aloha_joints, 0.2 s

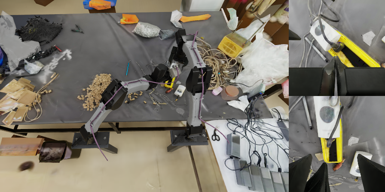R joints 6 131 129 -71 9 28, 480 -271 143, 31 -12 -94, -39 -92 -1, 78. L joints -53 141 109 11 0 28, 427 -220 100, 56 -74 -37, -81 -39 -44, 0. Camera -157 -26 897, 46 -1 -89, -3 -100 -1
[-0.918, 2.463, 1.899, 0.189, 0.008, 0.494, 0.00, 0.102, 2.282, 2.255, -1.243, 0.151, 0.482, 0.90]

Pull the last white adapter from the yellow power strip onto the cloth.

[-0.897, 2.548, 1.976, 0.157, 0.075, 0.550, 0.00, 0.133, 2.351, 2.287, -1.227, 0.168, 0.503, 0.89]
